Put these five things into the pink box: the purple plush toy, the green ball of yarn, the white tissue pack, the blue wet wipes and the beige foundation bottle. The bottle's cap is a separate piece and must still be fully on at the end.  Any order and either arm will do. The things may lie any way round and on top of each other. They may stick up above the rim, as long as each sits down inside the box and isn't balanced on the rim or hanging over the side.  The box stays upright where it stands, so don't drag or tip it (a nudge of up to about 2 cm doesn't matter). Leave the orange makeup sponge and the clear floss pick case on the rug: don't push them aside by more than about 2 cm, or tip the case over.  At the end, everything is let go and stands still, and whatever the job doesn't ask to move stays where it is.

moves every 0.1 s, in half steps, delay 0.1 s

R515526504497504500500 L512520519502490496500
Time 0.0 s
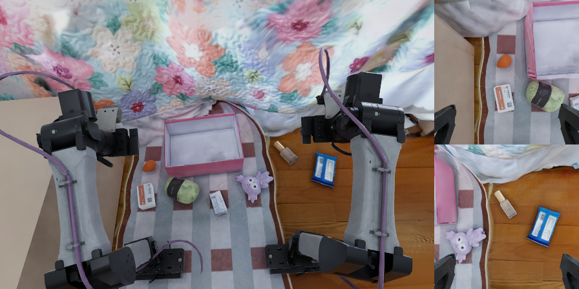C560 R568645343497587549600502504090 L430648336498590544600498507090

R529552506496510501500 L523540538502482493500
R528554504496510501500 L521538539505482494500
R532556506496512498500 L520534550510476493500
R534552512500516497500 L516532558512468493500
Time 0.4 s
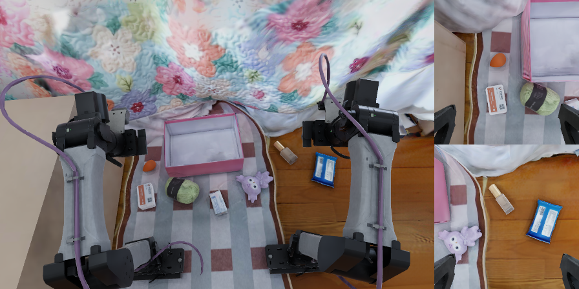C560 R571654344498590544600503500090 L434654339499590543599495513090

R543566511498520497500 L522542563513464490500
R536550508499518498500 L515534554511470492500
R537550510499520498500 L511532549514468492500
R540556513496522498500 L514532549515466494500
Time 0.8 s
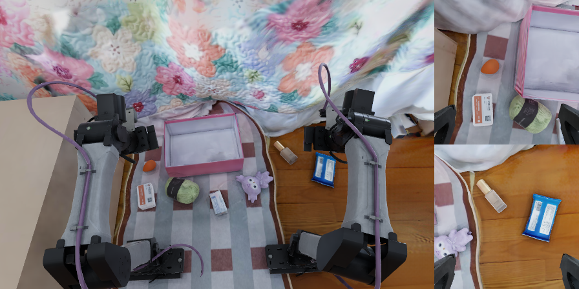C560 R576663345502591542600502492090 L438662345497590544596490526090

R546576511492526499500 L521542549517464492500
R539564509493522500500 L515532544515468494500
R532548509497518500500 L519538528517462492500
R526532508499514498500 L524546515520458493500
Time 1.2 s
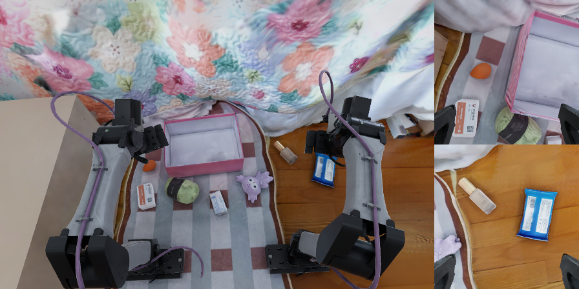C560 R581673346505592538598502482090 L442669349493588547591486538090

R519526506499512498500 L526546505518460494500
R524542502494514499500 L522534489522456493500
R530556500493516500500 L518520481530452493500
R527550500493514500500 L511508482528460494500
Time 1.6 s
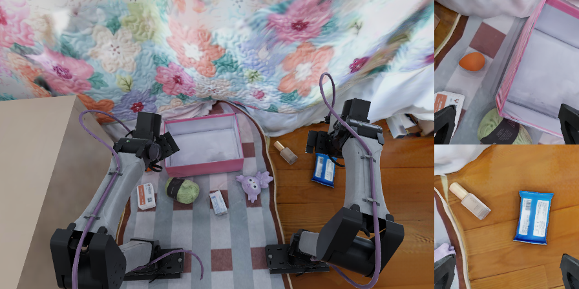C560 R584678347508592537597501477090 L448681345488587548584483552090

R531560502494514502500 L510510473526460495500
R536566505496514501500 L509512468526456495500
R537566503496512501500 L510516463522460496500
R537572503496508501500 L509520456522458496500
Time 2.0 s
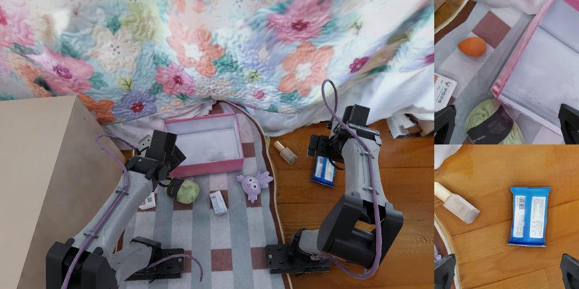C560 R589688347509594533596501471090 L453686338482584552575477562090

R539570506 L508522454523456498500
R535564507 L507522455522460499500
R530562507 L500518460520460500500
R526552508 L494514465518462501500
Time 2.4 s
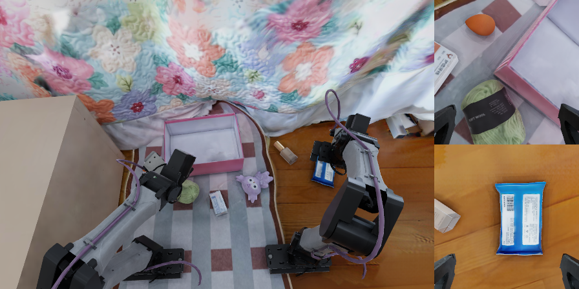C560 R594698347510594532595500468090 L457691331476580555565471570090

R523546508 L492512466516468501500
R515534504 L488514467511474504500
R507524502 L486512471508480504500
R500518500 L487510475506484505500
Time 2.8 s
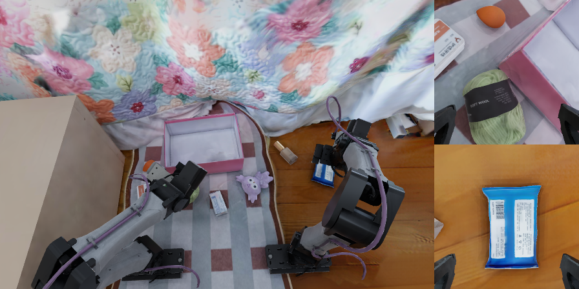C560 R598703348512594533595499468090 L459693326472577557557466575090

R499518498 L486510478503488508500
R498522494 L486510481503490508500
R497522492 L487510480502492509500
R496522491 L486512481502492509500
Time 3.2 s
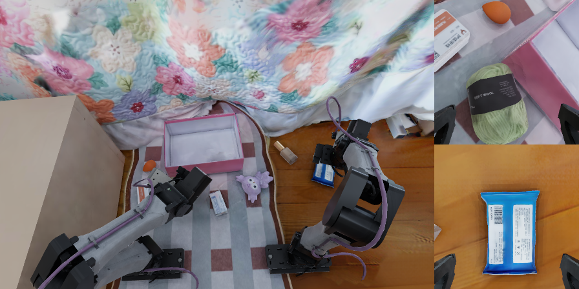C560 R599704349513593534595499468090 L460694324471577557554464576090

R494518492 L485508484500494510500
R494516492 L482508486500494510500
R494514492 L482504489500496510500
R494516492496498505500 L483504490500496510500
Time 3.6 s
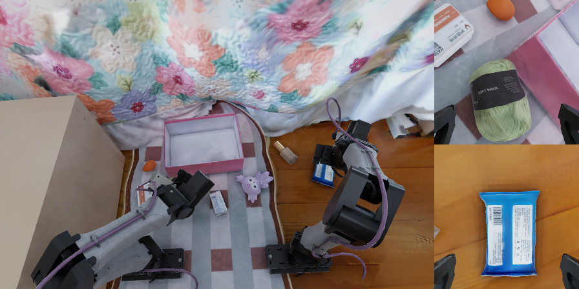C560 R599704349512593534595499468090 L460695322470577557553464577090

R494514492 L481502492500496510500
R495508494 L482502493501498512500
L482502493500498513500
L482502493498498511500
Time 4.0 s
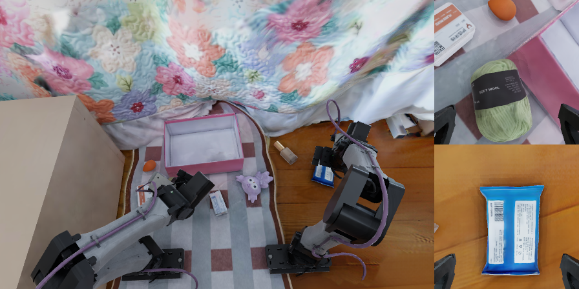C560 R598706348510594533595500469090 L460695322470576557553464577090

L486500495499498508500
L489500496499498506500
L493500498
hold
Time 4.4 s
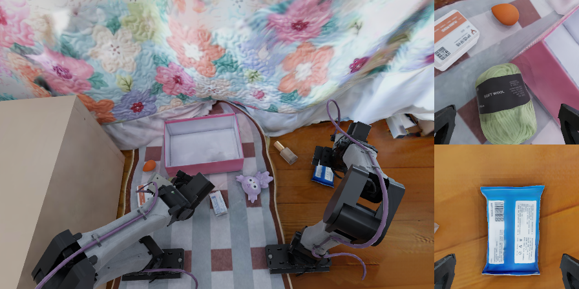C560 R598706348510594533595500469090 L458695322466575557553466577090

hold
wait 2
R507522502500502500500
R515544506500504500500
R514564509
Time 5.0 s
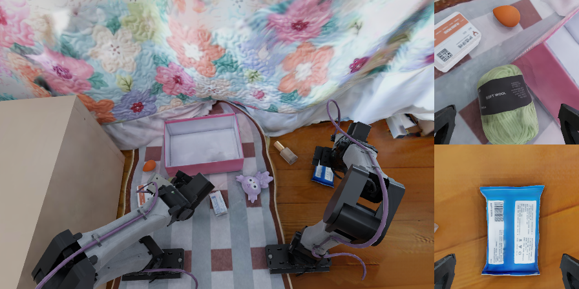C560 R599708348510594532595501468090 L458695322466575556553466578090

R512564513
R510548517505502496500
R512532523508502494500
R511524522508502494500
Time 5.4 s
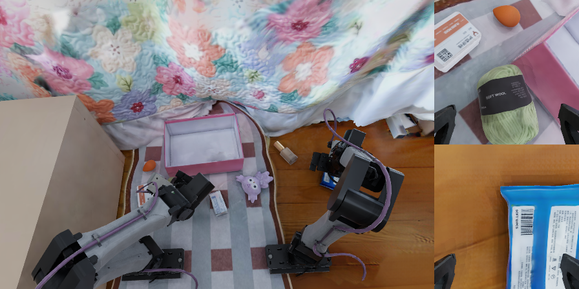C560 R599718348509595530595501468090 L458695322466575556553466578090

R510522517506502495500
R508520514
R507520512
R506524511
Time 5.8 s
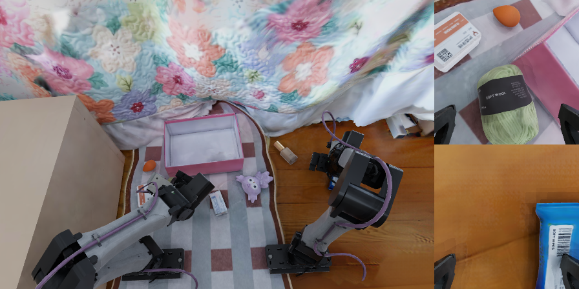C560 R600720350511594532595500468090 L458695322466575556553466578090

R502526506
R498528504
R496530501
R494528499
